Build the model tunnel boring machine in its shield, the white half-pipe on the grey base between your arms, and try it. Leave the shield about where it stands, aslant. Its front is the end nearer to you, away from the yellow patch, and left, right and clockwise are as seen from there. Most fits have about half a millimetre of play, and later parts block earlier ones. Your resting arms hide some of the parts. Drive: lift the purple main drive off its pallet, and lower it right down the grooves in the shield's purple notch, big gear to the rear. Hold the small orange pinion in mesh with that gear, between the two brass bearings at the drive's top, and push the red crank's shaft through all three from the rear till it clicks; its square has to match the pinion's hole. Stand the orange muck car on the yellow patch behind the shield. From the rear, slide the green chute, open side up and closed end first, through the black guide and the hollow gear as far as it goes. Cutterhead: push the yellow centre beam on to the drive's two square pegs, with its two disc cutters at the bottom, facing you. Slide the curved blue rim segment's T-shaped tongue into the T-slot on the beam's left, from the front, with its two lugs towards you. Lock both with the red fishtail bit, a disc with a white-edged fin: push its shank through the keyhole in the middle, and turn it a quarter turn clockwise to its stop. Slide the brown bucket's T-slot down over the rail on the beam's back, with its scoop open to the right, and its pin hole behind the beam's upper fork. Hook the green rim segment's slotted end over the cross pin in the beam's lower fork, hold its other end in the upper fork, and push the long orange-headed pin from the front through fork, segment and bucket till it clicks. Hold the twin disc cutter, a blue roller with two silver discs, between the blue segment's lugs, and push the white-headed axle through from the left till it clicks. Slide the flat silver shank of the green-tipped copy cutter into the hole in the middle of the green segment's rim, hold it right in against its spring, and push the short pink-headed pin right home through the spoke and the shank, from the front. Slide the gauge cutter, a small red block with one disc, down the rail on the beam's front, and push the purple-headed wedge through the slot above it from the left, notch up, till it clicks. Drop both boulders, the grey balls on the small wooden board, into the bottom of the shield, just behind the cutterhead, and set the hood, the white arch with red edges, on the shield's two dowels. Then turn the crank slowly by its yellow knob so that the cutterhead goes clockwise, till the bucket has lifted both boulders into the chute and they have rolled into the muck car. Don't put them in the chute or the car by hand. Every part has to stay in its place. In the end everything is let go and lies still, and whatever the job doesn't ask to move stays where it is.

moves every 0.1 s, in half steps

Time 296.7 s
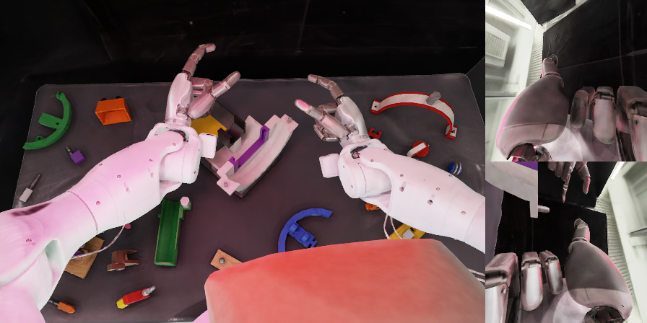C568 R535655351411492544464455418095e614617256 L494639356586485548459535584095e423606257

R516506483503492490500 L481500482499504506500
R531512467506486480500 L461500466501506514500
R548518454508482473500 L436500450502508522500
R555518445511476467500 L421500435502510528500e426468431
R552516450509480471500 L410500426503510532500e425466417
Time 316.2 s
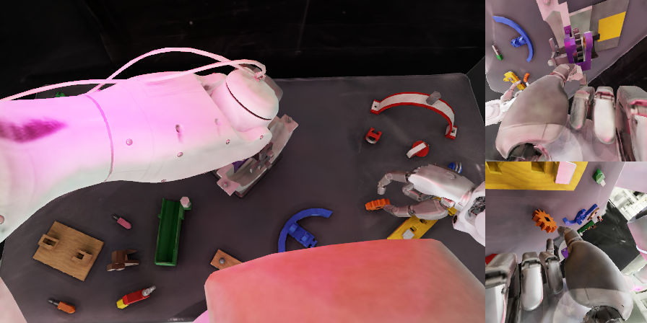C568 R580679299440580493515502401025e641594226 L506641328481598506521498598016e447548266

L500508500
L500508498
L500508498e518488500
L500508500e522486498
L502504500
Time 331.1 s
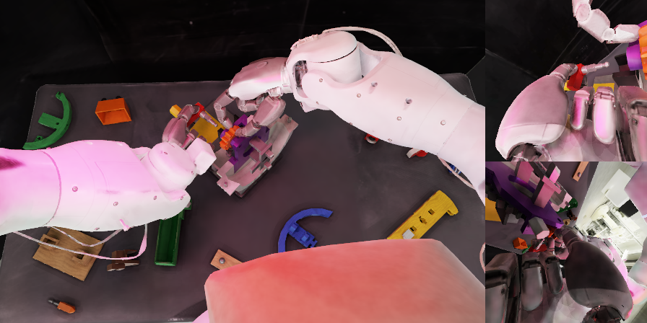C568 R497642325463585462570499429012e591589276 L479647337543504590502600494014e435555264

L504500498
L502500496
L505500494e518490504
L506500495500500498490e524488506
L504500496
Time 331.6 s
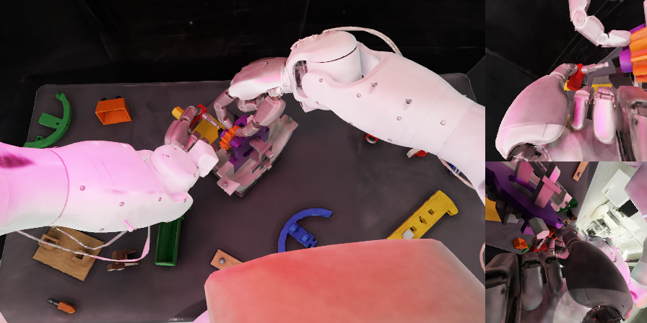C568 R497642325463585462570499429012e591589276 L480647336542504591503600495014e437553265

L502502496
L505500494
L506500495500500498490e520490504
L504500498e524488506
L504500496
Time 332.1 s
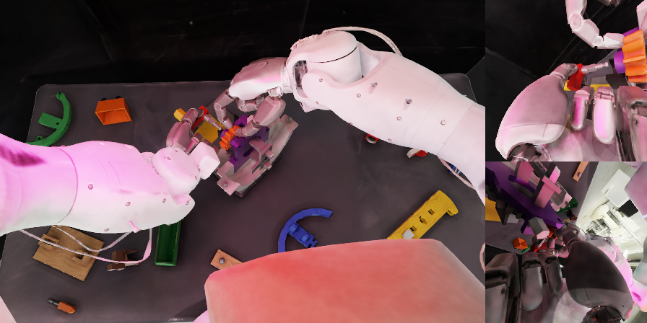C568 R497642325463585462570499429012e591589276 L481647335543503590504600495014e440552265

L505500494
L505502494
L504500496e522492504
L504500496e526490504
L506500497
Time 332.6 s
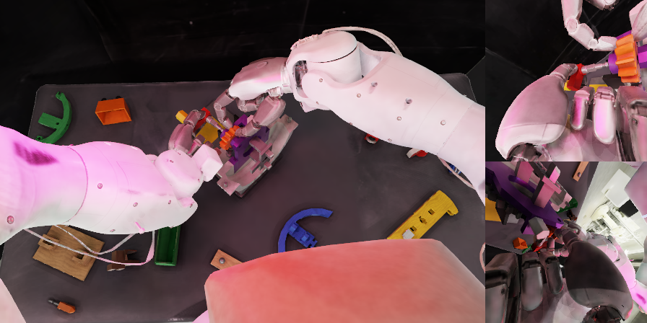C568 R497642325463585462570499429012e591589276 L482647334542503590504600495014e444550266

L505500494
L505500494
L506500497e528490504
L506500495e534488505
L506500495
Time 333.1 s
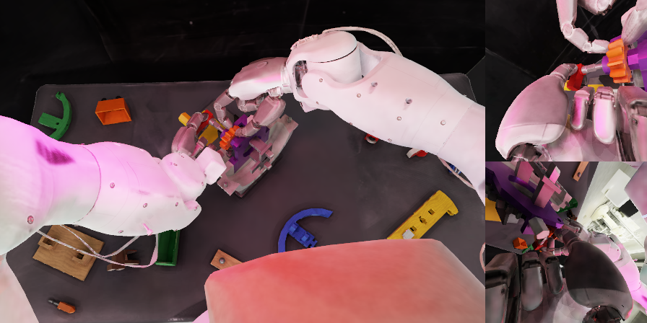C568 R497642325463585462570499429012e591589276 L483647333542503590504600495014e448549267

L505500494
L505500494
L506500495e528492502
L506500495e534490503
L506500495
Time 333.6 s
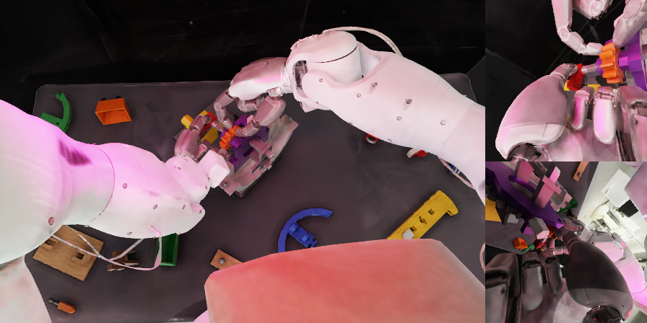C568 R497642325463585462570499429012e591589276 L485647332542503590504600495014e452547267

L505500494
L504500496
L506500497e522496502
L504500496e524494502
L505500494
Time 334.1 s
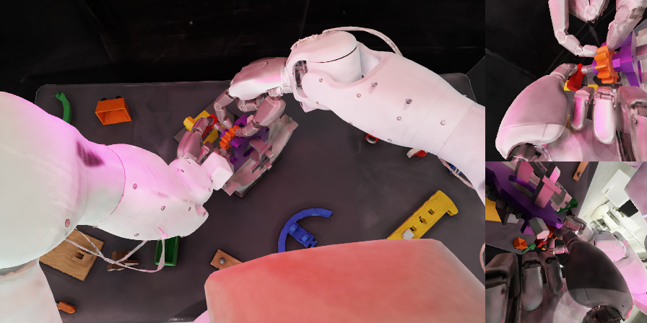C568 R497642325463585462570499429012e591589276 L486647331542503590504600495014e456547267

L505500494
L504500496
L504500496
hold
hold
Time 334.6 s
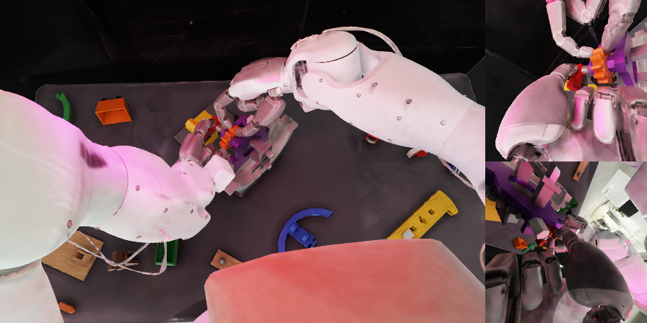C568 R497642325463585462570499429012e591589276 L487647330543503590504600494014e456547267

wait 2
R500500500500500498514
hold
R500500500500500500496
R500500500500500500490
hold
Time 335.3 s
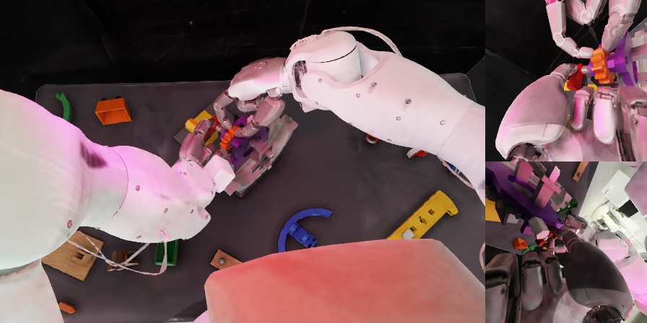C568 R497642325463585462571499429012e591589276 L487647330542503590504600495014e456547267

hold
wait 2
R502500500500500500514
R504500502500500500514
R506490505500500500506
R505480506
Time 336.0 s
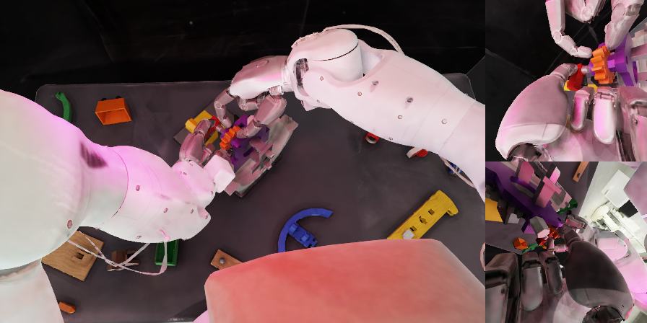C568 R498640325464585462571498429021e591589276 L487647330542503590504600495014e456547267

R507472511
R507466513
R503478506
R500494500
hold
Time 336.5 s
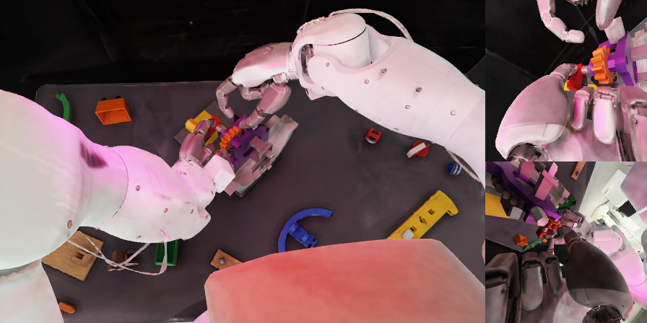C568 R499635327464585462570499429021e591586276 L487647330542503590504600495014e456547267

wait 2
L498500502504502496490
L498502504506502495490
L500502500
L505500494
L504500496
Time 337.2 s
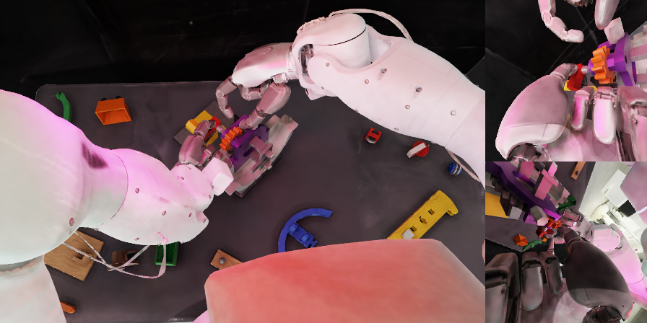C568 R499635327463585462571499429021e591586276 L487647329543500590506600497014e456548268

L504500496e514498501
L504500496e516496501
L506500495
L505500494
L506500495
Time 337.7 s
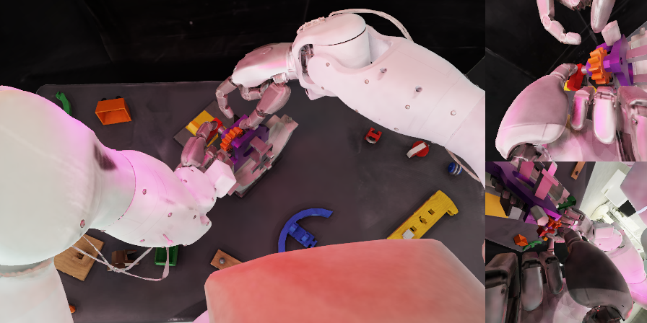C568 R499635327463585462571499429021e591586276 L488647328543499590506600498014e458547268

L506500495
L506500495
L506500495
L505500494500502498490
L504500496
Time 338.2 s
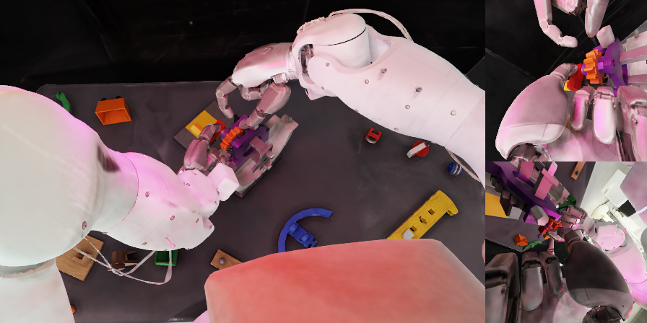C568 R499635327463585462571499429021e591586276 L489647327543499590507600498014e458547268

L506500497
L506500495
L504500496
hold
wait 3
R525496486502498498500 L500500500500500500514
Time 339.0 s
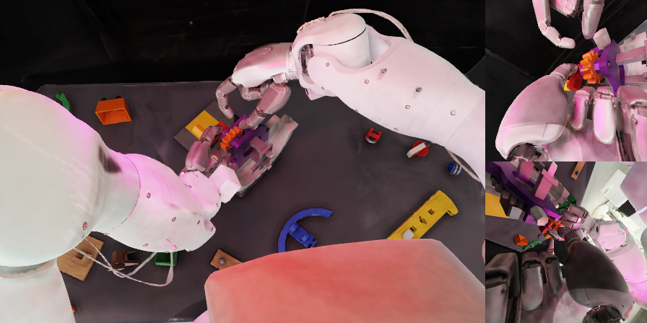C568 R500635326464585462571498430021e593586275 L490647326544499590507600497014e459547268

R550494474504498496500 L500500498500500500505
R571498472508500495500 L502500496500500500511
R579504465508500495500 L502498496500500500510
R598516460509500493500 L494498479500500500505
R610526457511502491500 L483500464
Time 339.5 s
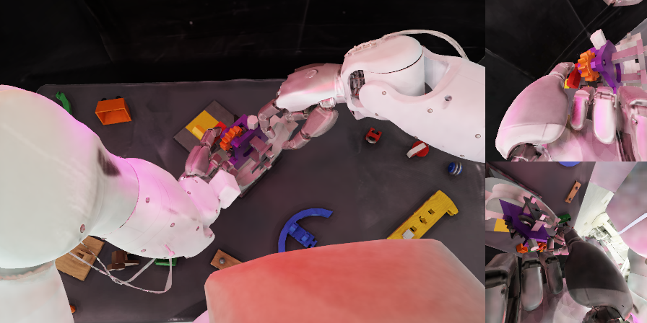C568 R521638316470589467572499431021e613584266 L490647323544499590508600497025e458546267

R614536460511504491510 L473500470496498504500
R614544460511504491510 L466500479489498507500
R614550462509506491514 L457500492483500513500
R614552464509508489511 L449500504481502516500
R612554462511508491518 L444500517476504520500
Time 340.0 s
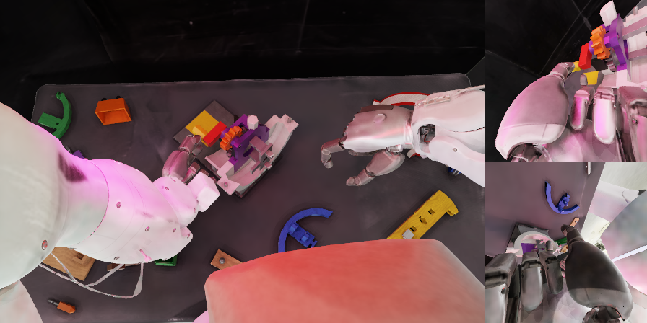C568 R552651305477595477569499427043e633585246 L479648320544517588496598483025e456540263

R614556462511510491514 L439502527474506524500
R612560462509510491507 L435506534474508526507
R610560461509508493500 L432510540474510526507e492496495
R610562461509508493500 L436514545476514526515e491510507
R610564461509508493500 L440520545478516526513
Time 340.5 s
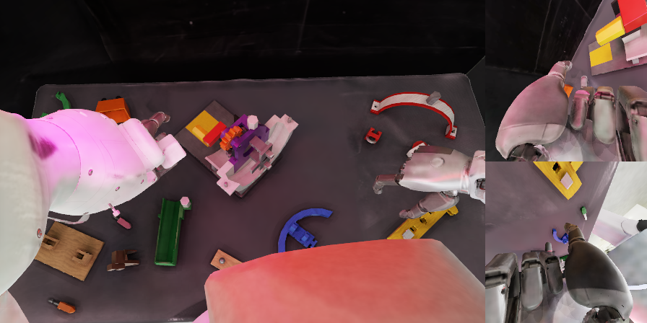C568 R582667294484598487563501422052e642588225 L462650331545548575470587462039e456538261

R603562465506506495500 L442524547479518530518
R595562466504504496500 L442526549481520532514
R572556476 L442528549483520533518e497546530
R554550485500496500500 L440530549485520533514e489552529
R529536492 L437530551491520533519
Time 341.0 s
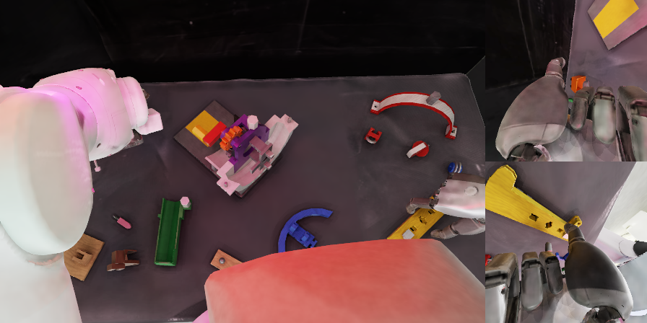C568 R602682287485598490562501422052e643589217 L446657345539572558438567459070e459550269

R508522499 L442532549493520534513
R500510502 L437540557495522540506
L430550562496526546500e497594530
L433556558502524550500e494606524
L429558556507520555500
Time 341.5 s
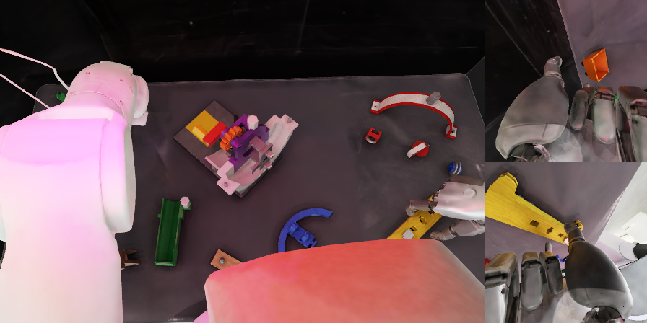C568 R603684287486598490563501422052e643590219 L427669362516584551409532475079e461573276

L448560544509516555500
L461558529512510551500
L479550508509506535500
L493546489504502520500
L499522494501500510500
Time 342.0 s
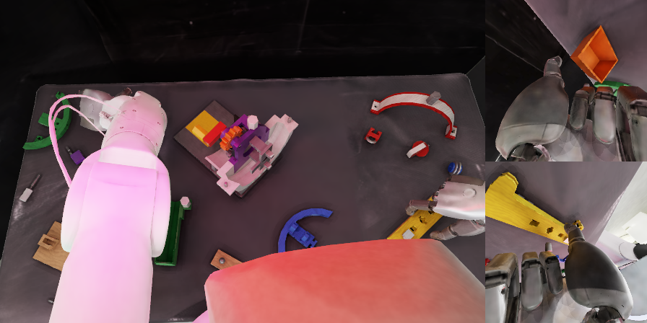C568 R603684287486598490563501422052e643590219 L420682366491582557402501483079e464598275

L500506496
Le492494501
Le490494501
hold
hold
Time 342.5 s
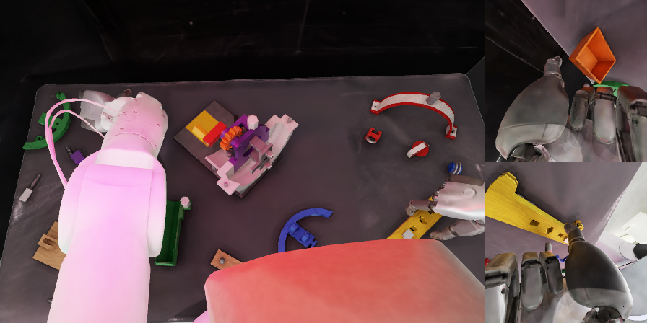C568 R603684287486598490563501422052e643590219 L420682366490582557402501482079e463598275

hold
hold
hold
hold
hold
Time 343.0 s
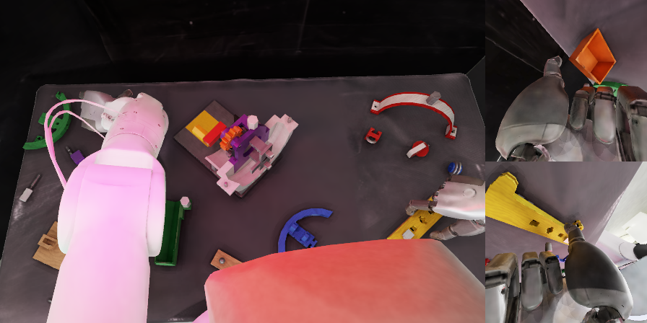C568 R603684287486598490563501422052e643590219 L420682366491582557402501483079e463598275

R502504502 L501508492
R502510502 L503516484
R500512502 L505518484500502498500
R500510500 L505518486
R500508500 L503516486
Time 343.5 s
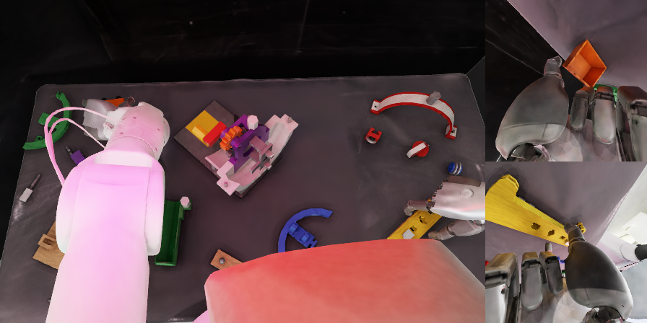C568 R603687288486598490563501422052e643590221 L421686362492582557401501484079e463598275

R502508502 L503516486
R502508502 L503514488
R500508500 L503514488
R500508500 L503512488
R502506502 L501512490
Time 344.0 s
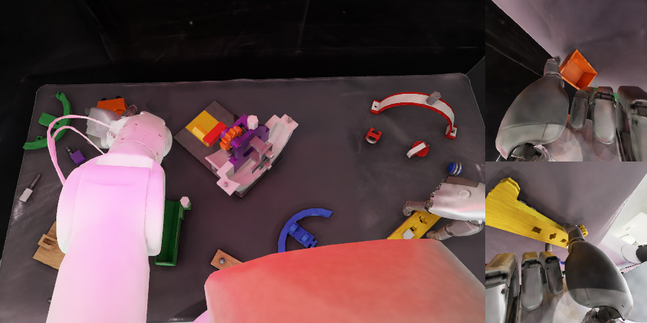C568 R603689288486598490563501422052e642591222 L422689359492582557401501484079e463598275

R500504502 L501510492
R500504500 L503508492502502500500
L502506496
R500502500 L500504498
hold
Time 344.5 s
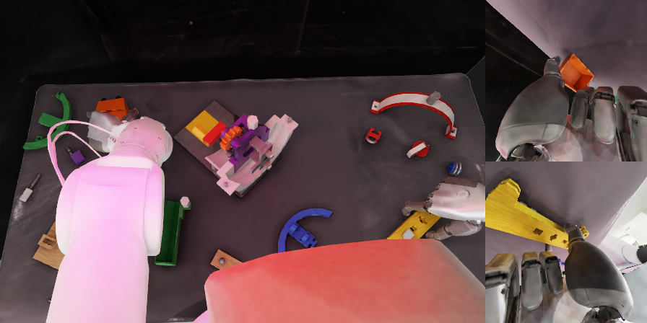C568 R603690288486598490563501422053e642591223 L422691358492581558401501484079e463598275

hold
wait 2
R500500498500500500491 L500500500500500500491
R500500498500500500491 L500498500500500500491
R500500498500500500490 L500498500500500500490
R500500498500500500493 L500498502500500500493
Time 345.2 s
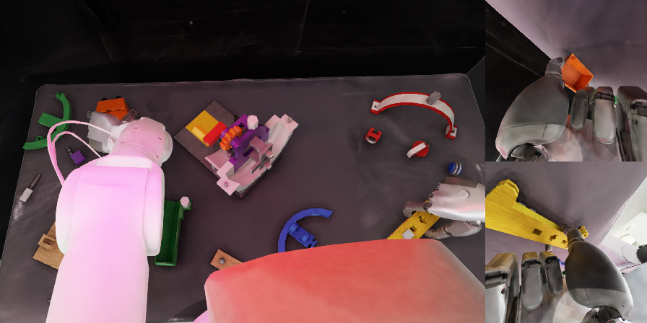C568 R603690288486598490563501422043e642591223 L422691358492581558401501484070e463598275

R500500498500500500491 L500498502500500500490
R498502498500500500491 L500498502500500500491
R498502498500500500491 L500498500500500500491
hold
hold
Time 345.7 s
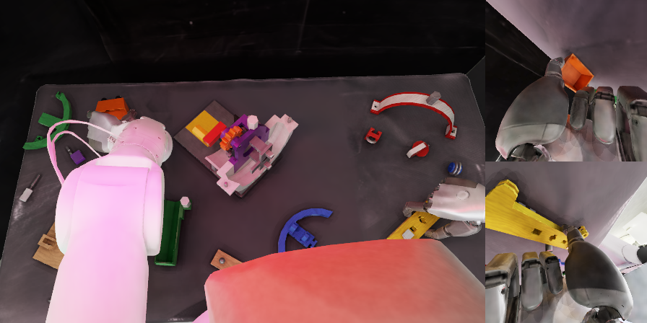C568 R603690288485598490562502422043e642591223 L422691358492581557401501484070e462596275

hold
R494482501500504500490 L500476496494500495490
R488466505500506500490 L501452492491502491490
R464466527502516500490 L504432478478510480490
R440476541502528502490 L508426459463516469490
R421480549502532504490 L505418448457524464490
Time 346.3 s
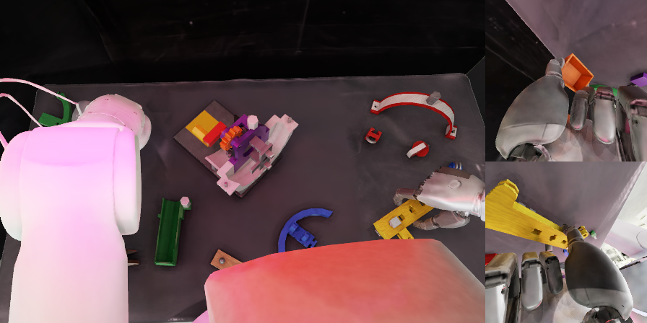C568 R593683294483598494549503413043e642590223 L424676350513592537402517492070e460574276

R413484553500534504490 L507420442455530464490e450390474
R409488552498534502490 L506426436454536470490e452414472
R407494552498534502490 L506428436456544472490
R403500552500532500490 L507438440458552478490
R401506550498532498490 L509444447461558485490
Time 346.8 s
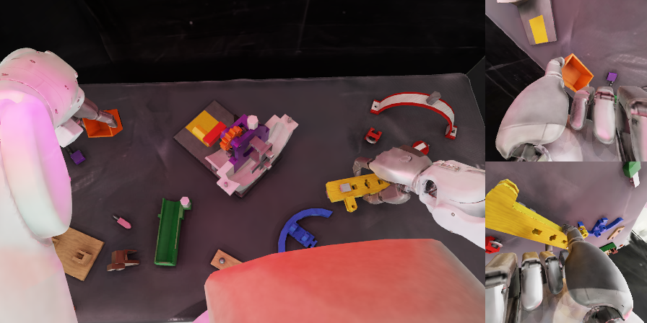C568 R568681309481598499517503401043e636593239 L425658333541590483412544520070e452556271

R408512542498530498490 L506454454463562491490
R418518537498528498490 L501460462464562493490
R446526523500518500490 L493470467466562501490
R467532511500508500490 L484476473467564509490
R488522505 L479490492481566516490
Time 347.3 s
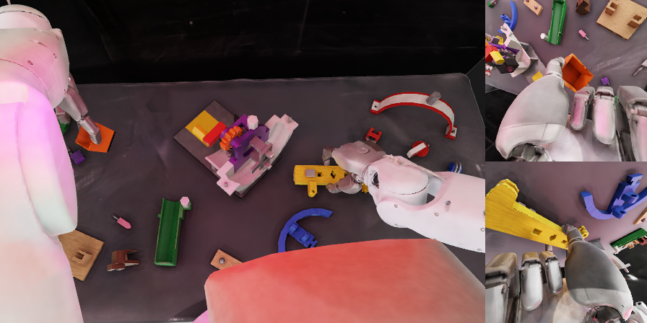C568 R553687316482598502499502400043e626599253 L423648325513577437434554552070e453557272

R494506499 L471502508496568520490
L471512516505570516490
L474518522509572515490e502486496
L478524524511572511490e495486494
L480526526513570507490
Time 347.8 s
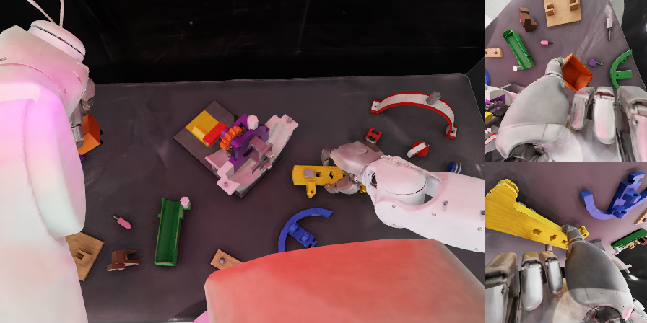C568 R553688316482598502498502400043e625599253 L415653330461579453476541588070e454557272

L475532530515570509490
L475536534517570512490
L474546540521568510490
L474552548525568508490e475538508
L474558548532564507490e471554510
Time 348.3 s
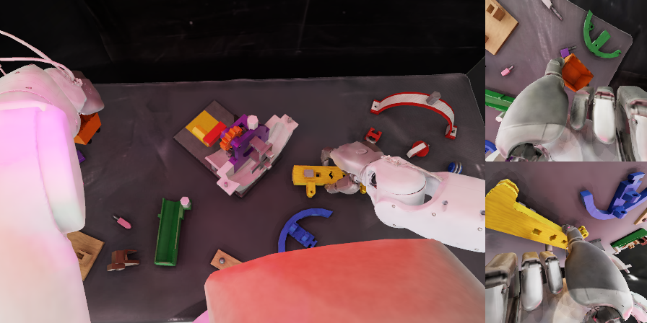C568 R553688316482598502498502400043e625599253 L408664343438578507536521591070e452563273

L476562546536560503490
L483564535532550503490
L486562527530540503490
L493554515520524500490
L496548502508510499490
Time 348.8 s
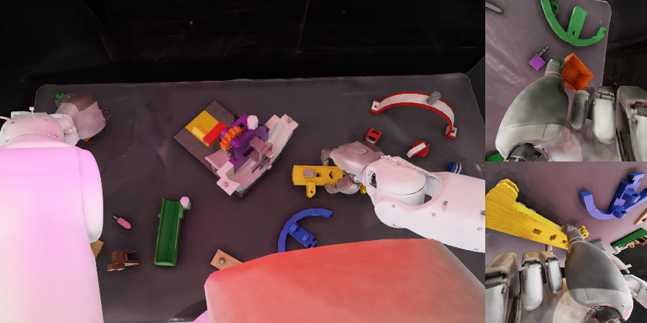C568 R553688316482598502499502400043e625599253 L404680351447570548567500574070e447583275

L498524500504506500490e480520494
L498508496e486500497
hold
hold
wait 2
R500504500 L502502500500498498490
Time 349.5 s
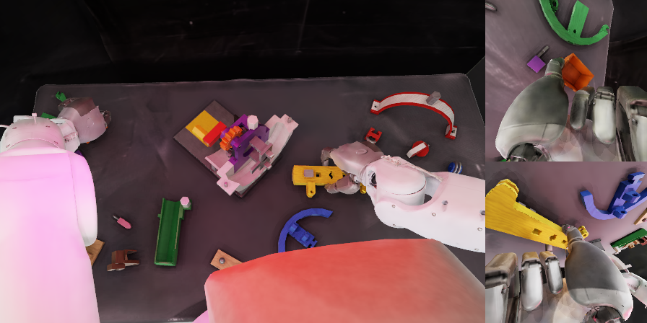C568 R553688316482598502498502400043e625599254 L404682351448569550568499573070e445586274

R500508502 L502504500
R500506502 L500506500498498500490
R500504500 L500506500
R500504500 L500504498e480496494
R500504500 L500504498e478496494
